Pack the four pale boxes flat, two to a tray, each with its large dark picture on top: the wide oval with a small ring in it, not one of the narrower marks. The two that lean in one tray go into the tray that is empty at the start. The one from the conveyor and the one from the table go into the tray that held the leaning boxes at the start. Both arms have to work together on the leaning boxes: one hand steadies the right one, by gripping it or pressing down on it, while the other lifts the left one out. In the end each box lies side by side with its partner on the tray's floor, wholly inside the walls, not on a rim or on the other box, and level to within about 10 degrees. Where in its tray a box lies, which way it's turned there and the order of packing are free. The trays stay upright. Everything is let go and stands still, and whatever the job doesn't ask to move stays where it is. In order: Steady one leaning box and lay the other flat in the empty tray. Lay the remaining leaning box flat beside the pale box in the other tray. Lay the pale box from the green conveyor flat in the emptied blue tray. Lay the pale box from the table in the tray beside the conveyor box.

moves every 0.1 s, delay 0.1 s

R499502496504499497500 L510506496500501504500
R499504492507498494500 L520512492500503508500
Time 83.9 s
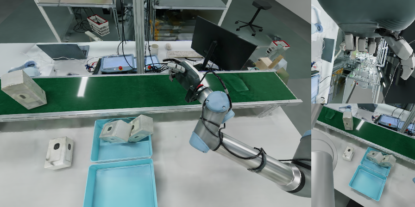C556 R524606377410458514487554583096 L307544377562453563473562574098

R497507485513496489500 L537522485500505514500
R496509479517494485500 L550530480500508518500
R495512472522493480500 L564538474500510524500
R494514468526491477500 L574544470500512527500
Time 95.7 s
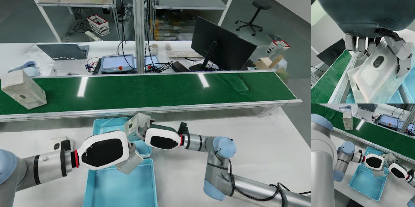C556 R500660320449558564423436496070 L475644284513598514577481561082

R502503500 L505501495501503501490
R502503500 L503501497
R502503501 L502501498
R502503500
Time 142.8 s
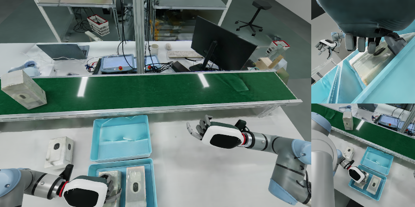C556 R564646317449558564423436497092 L458687251535593508593465506095

L498507500
L498508500
L499508499
L499508499
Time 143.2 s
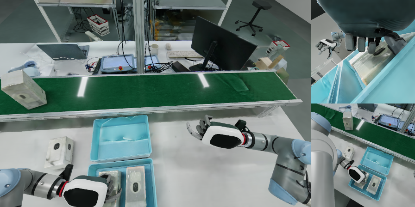C556 R564646317449558564423436497092 L458688251535593508593465506096

L499507499
L499507499
L499507499
L499507499
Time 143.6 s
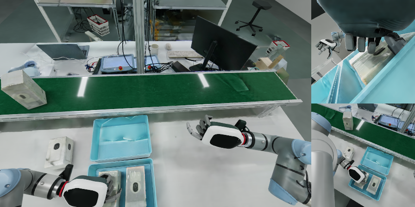C556 R564646317449558564423436497092 L458688251535593508593465506096

L499506499
L499506499
L499507499
L499507499
L499506500
L499506499
L499507499
L499502499500500508500
L499497500499500516500
L500500500500500500500
hold
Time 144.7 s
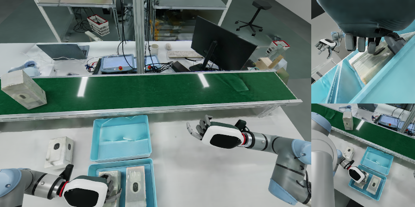C556 R564646317449558564423436497092 L458688251532594508594467506096

hold
hold
hold
hold
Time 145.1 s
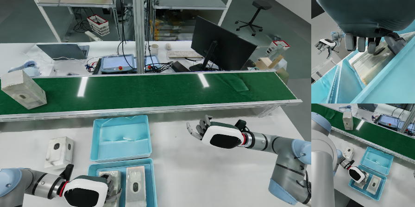C556 R564646317449558564423436497092 L458688251535593508593465506096

hold
hold
hold
hold
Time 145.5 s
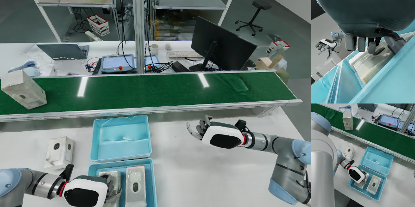C556 R564646317449558564423436497092 L458688251535593508593465506097

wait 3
L498499500500500509500
L497497499499500517500
L497494499499500525500
L498490499498500531500
L498481498498500527500
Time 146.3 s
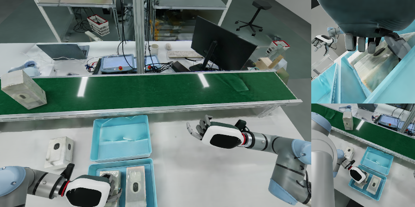C556 R564646317449558564423436497092 L458687252521597508597479506097

L498474498498500522500
L499458497499500514500
L500446498500501508500
L500455499500501504500
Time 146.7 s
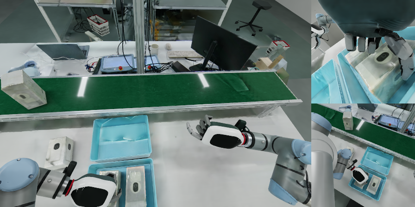C556 R564646317449558564423436497092 L458681251504600506600496507097

L500466499
L500480499
L500489499
L500494500
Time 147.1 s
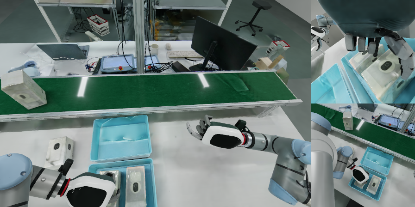C556 R564646317449558564423436497092 L457673251502600506600498506097

L501497500
L501498500
hold
hold
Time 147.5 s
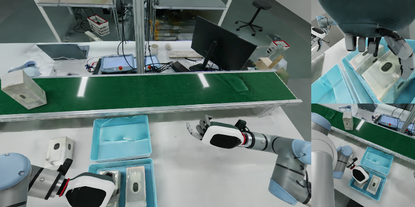C556 R564646317449558564423436497092 L457672251502600506600498506097

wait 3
L492493508498495499500
L484485516497490498500
L471473530495482497500
L461463540493475496500
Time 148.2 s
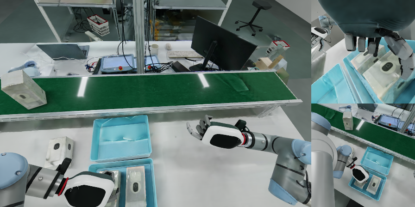C556 R564646317449558564423436497092 L456670253503600505599497511097

L450454550492469494500
L443448556491465493500
L436445560490463491500
L433444562490462490500
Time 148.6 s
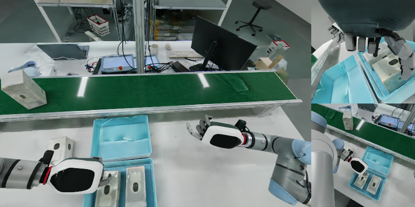C556 R564646317449558564423436497092 L444660266507600499593494536097

L430444562490461488500
L428444561491461487500
L426445559491461486500
L425446558492462484500
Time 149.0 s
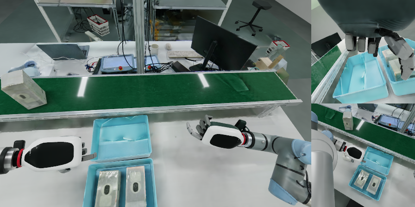C556 R564646317449558564423436497092 L427646281517598495576490565097

L423448556493462482500
L420450555493463481500
L418451553494464479500
L417452552495464477500
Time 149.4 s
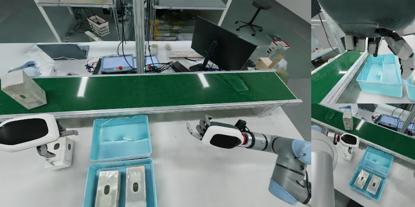C556 R564646317449558564423436497092 L409634295533594497550485585096

L415453551496465475500
L414453549497466474500
L412454548498467472500
L411455548499469471500
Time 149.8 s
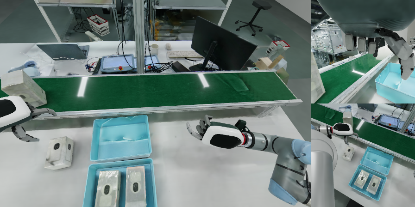C556 R564646317449558564423436497092 L392624306549587504524482595096

L410457548500470470500
L410459549501471469500
L412462553501472468500
L414466556501473467500
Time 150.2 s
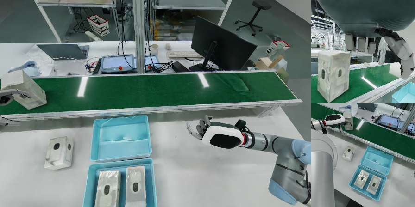C556 R564646317449558564423436497092 L368613320567571521491481598096

L420476563501476465500
L425484569500477464500
L436495570500480465500
L446502568499483467500
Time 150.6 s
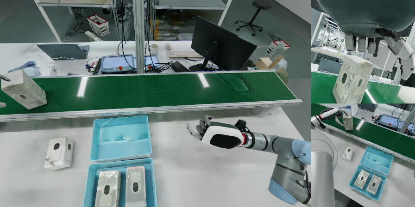C556 R564646317449558564423436497092 L350608335579550536466487593096

L459507557499486471500
L470510547499489475500
L480509531499492483500
L488506519500495489500
